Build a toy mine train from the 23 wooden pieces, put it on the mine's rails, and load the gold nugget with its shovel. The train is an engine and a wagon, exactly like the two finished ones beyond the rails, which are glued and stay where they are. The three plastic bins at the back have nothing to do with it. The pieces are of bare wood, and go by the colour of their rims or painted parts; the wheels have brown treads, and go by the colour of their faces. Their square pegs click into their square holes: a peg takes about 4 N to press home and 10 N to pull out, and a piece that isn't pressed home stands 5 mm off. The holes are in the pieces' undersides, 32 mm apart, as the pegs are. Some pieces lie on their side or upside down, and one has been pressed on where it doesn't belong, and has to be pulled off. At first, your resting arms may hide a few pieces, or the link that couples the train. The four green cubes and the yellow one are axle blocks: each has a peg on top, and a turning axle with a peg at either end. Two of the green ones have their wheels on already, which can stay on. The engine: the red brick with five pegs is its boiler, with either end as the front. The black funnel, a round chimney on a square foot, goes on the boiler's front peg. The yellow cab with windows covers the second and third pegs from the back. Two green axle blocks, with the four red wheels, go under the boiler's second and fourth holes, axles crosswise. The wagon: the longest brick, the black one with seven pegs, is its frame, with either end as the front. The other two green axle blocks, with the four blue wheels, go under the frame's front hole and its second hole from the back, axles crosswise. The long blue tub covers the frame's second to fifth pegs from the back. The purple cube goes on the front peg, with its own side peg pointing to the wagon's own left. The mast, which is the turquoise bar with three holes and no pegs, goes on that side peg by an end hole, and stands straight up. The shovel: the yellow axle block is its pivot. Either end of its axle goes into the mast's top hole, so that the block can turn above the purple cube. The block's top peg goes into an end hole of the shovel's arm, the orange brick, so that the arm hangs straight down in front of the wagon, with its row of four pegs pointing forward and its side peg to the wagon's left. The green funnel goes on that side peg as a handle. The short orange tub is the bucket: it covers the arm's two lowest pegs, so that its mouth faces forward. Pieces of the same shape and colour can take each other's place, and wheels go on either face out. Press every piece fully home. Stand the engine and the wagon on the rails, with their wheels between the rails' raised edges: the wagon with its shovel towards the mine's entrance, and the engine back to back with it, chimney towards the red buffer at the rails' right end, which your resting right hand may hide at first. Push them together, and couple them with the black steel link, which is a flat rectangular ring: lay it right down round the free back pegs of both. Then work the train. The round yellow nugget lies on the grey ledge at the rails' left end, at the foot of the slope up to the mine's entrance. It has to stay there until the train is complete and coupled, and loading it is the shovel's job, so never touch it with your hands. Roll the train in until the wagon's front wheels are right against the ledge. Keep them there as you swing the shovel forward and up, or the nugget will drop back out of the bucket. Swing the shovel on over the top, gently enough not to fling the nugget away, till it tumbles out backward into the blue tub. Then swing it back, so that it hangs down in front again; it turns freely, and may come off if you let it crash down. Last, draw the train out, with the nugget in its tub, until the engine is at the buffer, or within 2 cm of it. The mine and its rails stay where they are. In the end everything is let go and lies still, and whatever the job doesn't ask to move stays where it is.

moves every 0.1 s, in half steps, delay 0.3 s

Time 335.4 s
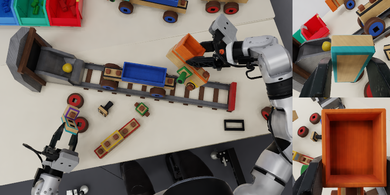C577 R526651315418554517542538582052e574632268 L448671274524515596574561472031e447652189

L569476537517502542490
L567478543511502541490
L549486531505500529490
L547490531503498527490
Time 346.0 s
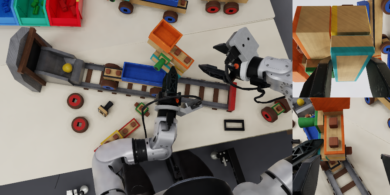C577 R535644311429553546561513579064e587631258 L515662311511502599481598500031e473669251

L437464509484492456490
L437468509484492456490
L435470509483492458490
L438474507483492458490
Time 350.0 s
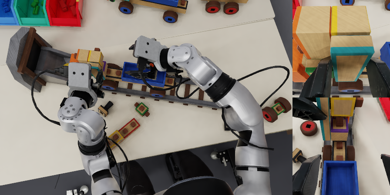C577 R485660314416551517515492599064e553639274 L464664312516551584599496483031e466667249

R494496497 L508500499499506504490
R496496497 L506500499
R496498497 L504498501
hold
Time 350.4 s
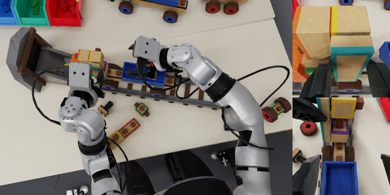C577 R485659314416551517514491599064e552639274 L464664312517552584598496482031e466667249

hold
hold
L506500499502500502490
L513500498
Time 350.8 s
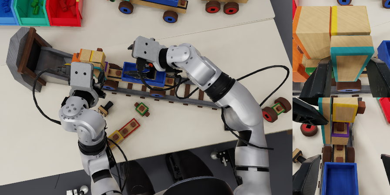C577 R484659314416551517514491599064e552639274 L465664312518552584598497481031e466667249

L516502499503498505490
L514506499501496504490
L513504498501496504490
L504504499
L500506498
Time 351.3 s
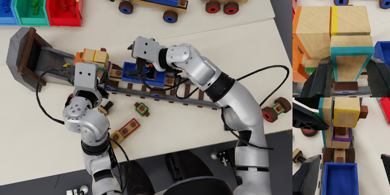C577 R484659314416551517514490599064e552639274 L468664312518551584598499480031e467668249

L498506500
L498504500
hold
hold
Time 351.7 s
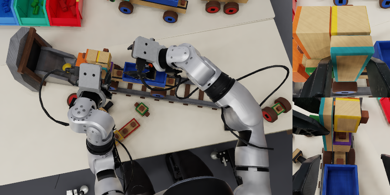C577 R484659314416551517514490599064e552639274 L469664311516551584598501480031e469669250

hold
hold
hold
hold
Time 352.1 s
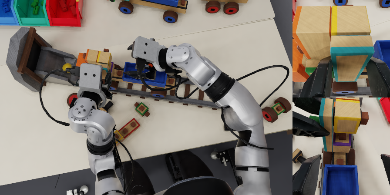C577 R484659314416551517514490599064e552639274 L469664311516551584598501480031e470669250

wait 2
L502500498
L504500499
L504502499
L504506499
L504506499
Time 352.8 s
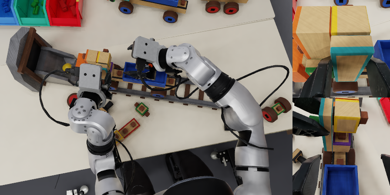C577 R484659314416551517514490599064e552639274 L469664311516551585598501481031e470669249

L502506498
L502506500
L502506500
hold
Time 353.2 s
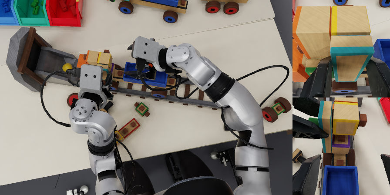C577 R484659314416551517514490599064e552639274 L470665311516551584598500481031e470670249

hold
hold
hold
L500510498
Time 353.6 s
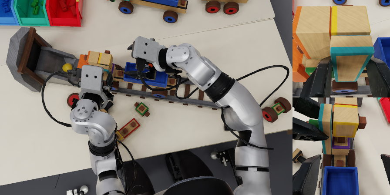C577 R484659314416551517514490599064e552639274 L470666311517551584598500481031e471671249

L500520498498498500490
L501528496494498497490
L499528496492498497490
L499532496491498496490
L499538494489498494490
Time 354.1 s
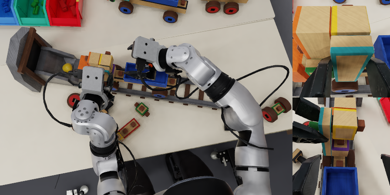C577 R484659314416551517514490599064e552639274 L470667311516551585598501481031e472672248

L499536494489498496490
L499530494491498496490
L501530494489498496490
L501530494489498496490
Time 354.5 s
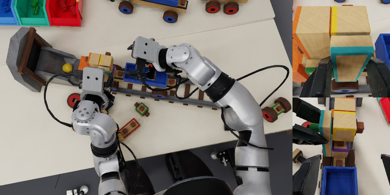C577 R484659314416551517514490599064e552639274 L470669311516551585598501481031e472673248

L501530494489498494490
L501512496496500497490
L502498500502500500490
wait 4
L502502498498502500514
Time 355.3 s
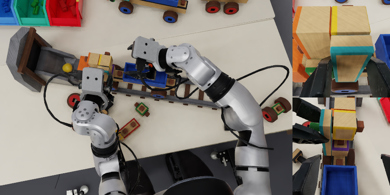C577 R484659314416551517514490599064e552639274 L470669311515550585598501482031e473673248

L502502498498502500514
L502502498498500500512
hold
hold
hold
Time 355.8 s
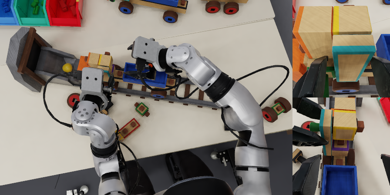C577 R484659314416551517514490599064e552639274 L469669311515550585598501482043e472673247

hold
L496492487
L494484475
L496486477
L494488479
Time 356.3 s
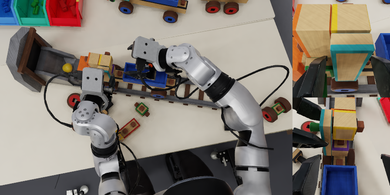C577 R484659314416551517514490599064e552639274 L470669311515551585598501482043e472673247

L491490480504500501500
L490492486
L493496493
L494498499
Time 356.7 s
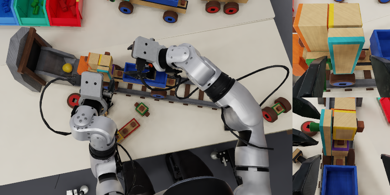C577 R484659314416551517514490599064e552639274 L470666307516551585598501481043e470672247

L494500499
L494500499
L494500499
L496500499
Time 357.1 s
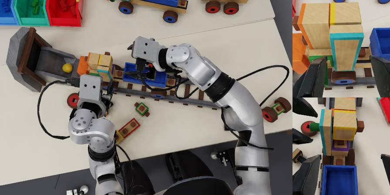C577 R484659314416551517514490599064e552639274 L469666306517549585598502480043e469673246

hold
hold
hold
hold
R527492509503506492500 L472496495498504500505
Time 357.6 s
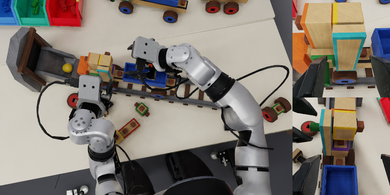C577 R484659314416551517514490599064e553638274 L469666306516549586598502481043e469673246

R556484516505510485500 L445492488496508501505
R559462511508516479500 L426492481494516501500
R545448496508520479500 L427494479494518501500
R535444488508522481500 L431494479494520499500
R542452471502526488500 L434498474494522499500
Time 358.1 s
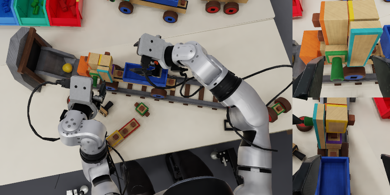C577 R490656316419555521517487598064e555636274 L462665304517551584598503479047e464671244

R546458458501528494500 L433506465492526499500
R548464446499528496500 L438508462492526501500
R553480445498524500500 L460522460492528501500
R566496449496524501500 L483536458494528501500
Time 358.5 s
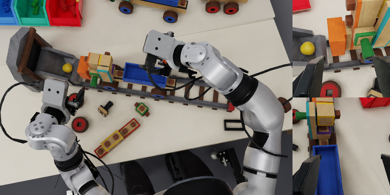C577 R497647314429561536529479593064e560629272 L449665299525555579595502469048e454667238

R574502452497522506500 L496544457494528501500
R571506458499518508500 L513544462496526501500
R572514464500516512500 L528548469498522502500
R571518468499514514500 L540552473498520502500e502520456
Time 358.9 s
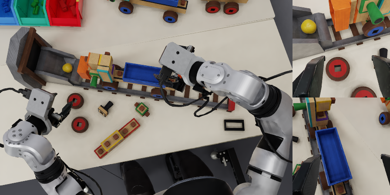C577 R508644306437562547544479587064e569630270 L442671292536561570589500455048e448665230

R565518479500510520500e583520434 L544546480500518502500e502516456
R555518490502506523500e571520432 L548540484500516502500
R547514500504504521500 L546534492502512500500
R534504504507502519500 L536528492502508500500
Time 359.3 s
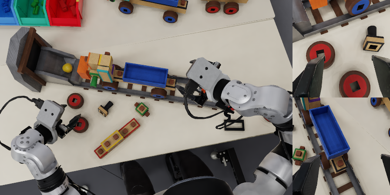C577 R522648300439560553554483582064e582635263 L447682285543565562583498444048e449669223

R525494507508502514500 L521518496502506502500e496498479
R521494510508502514500 L517514497e491492480
R518498511506502511500 L517512497500504500500
R520500512504502511500 L520512500
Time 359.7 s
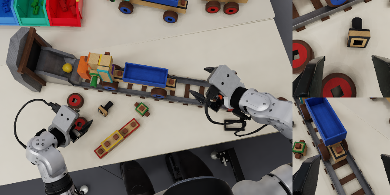C577 R530653299435554554558490581064e592638252 L454689283547566559579498439048e450672218

R516498511504502509500 L514510499500504498500
R518500511503502507500 L513508496
R520502512503504507500 L511508498
R520502512503504507500e506518489 L511508498e496496489
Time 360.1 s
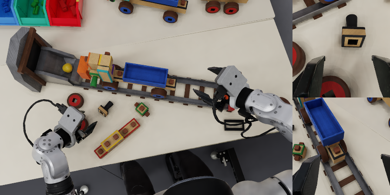C577 R533654299432549554559493581064e594639248 L457692283548567557578498437048e450672216

R518500511503504505500e503516492 L507506497502502500500e494494489
R512496510 L505500497
R513502508 L502496500
R509504506 L498496500
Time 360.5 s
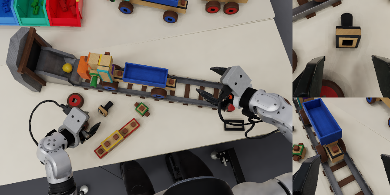C577 R535655300429546554559495581064e595641246 L459694282548567556577498436048e450672216

R509504506 L498496502
R509504504 L496496499
R509504504 L496496499
R506502503 L496496499
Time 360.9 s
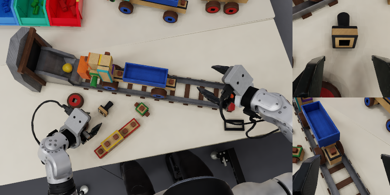C577 R535654301429545555559494581064e595642246 L460694282549567556576499435048e450672215

R504500503 L498496502
hold
hold
hold
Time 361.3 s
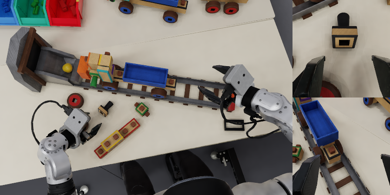C577 R536654301430545555560495580064e595642246 L459694282549567556576498435048e450672215

hold
L503504505
L504508509
L508510512
L508516510500500500500
L510516510
L508516512
L508514512502502502500
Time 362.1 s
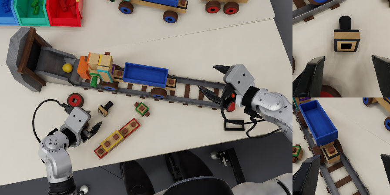C577 R536654301430545556560495580064e595642246 L460694283549566557576499436048e450672216

L508514512
L510516512
L510516512
L510516510
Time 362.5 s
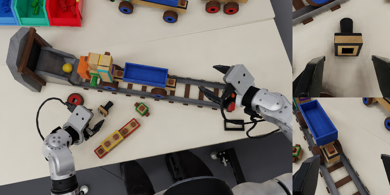C577 R536654301430545556560495580064e595642246 L461696285549566558576499436048e451673217

L510514510
L512514512
L512516512
L512516510
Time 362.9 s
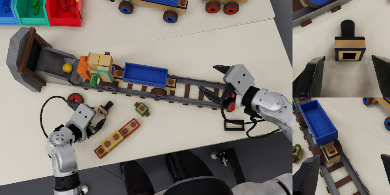C577 R536654301430545556560495580064e595642246 L462698287549566558576500435048e452674218

L512516510
L512514510
L512514510
L509512508
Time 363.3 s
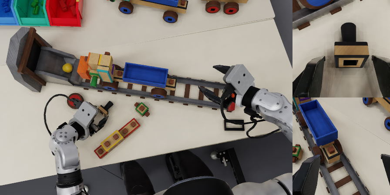C577 R536654301430545556560495580064e595642246 L464700289549566558576500436048e453675219

L505508505
L504504503
L506502501
L506502501
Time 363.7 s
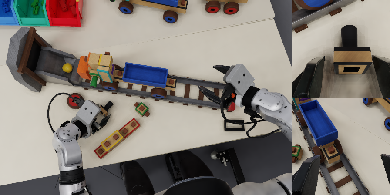C577 R536654301430545556560495580064e595642246 L465702290549566558577500436048e454675221

L506502501
L504500501
hold
hold
hold
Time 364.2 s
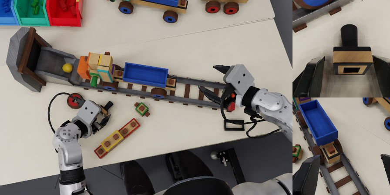C577 R536654301430545556560495580064e595642246 L465703290549566557576500435048e454675221

R500500500500500500467 L502500500500500500460
R500500500500500500467 L502500500500500500460
R500500500500500500478 L500500500500500500466
R500500500500500500495 L500500500500500500471
L500500500500498500471
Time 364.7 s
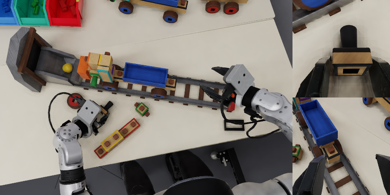C577 R536654301430545556560495580044e595642246 L465702290549566557576500435033e454675221

L500500500500498500471
hold
L498494500
L498484500
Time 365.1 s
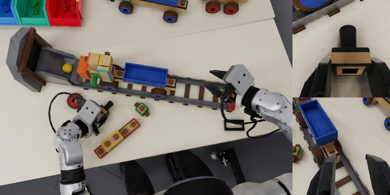C577 R536654301430545556560495580031e595642246 L466702290549566557576500435031e454675221

L498470500
L496458501
R494500497495496507500 L506440501506502499490
R489500496490492512500 L514426501511504498490
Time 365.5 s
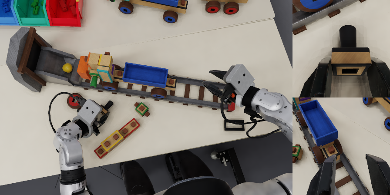C577 R536654301430545556560495580031e595642246 L465701290548566557577501436031e454675221

R487500494487488518500 L522416502516506499490
R487502492484486520500 L528416503520508500490
R487504492484486520500 L530418501522508500490
R489504492482486519500 L534420502525510498490
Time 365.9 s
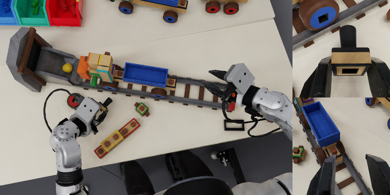C577 R536654301427544553558499581031e595643246 L466691291548564560576504435031e452673222

R489502492482486519500 L538420503527512499490
R489500492485488518500 L536430502527510499490
R489502492484486520500 L542434502529512499490
R488500490482482523500 L548434503533514498490e504500511
